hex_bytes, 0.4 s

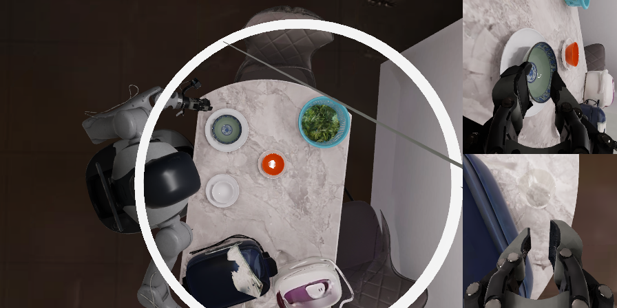R 72 1784 -812, 57 82 -3, -6 0 -100, 21. L -56 1841 236, 90 41 -12, 33 -85 -42, 21. Camera 1975, 3 100 0, 100 -3 0

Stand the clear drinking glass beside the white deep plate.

835825A078F575E69C3B6800800800800800800D2D
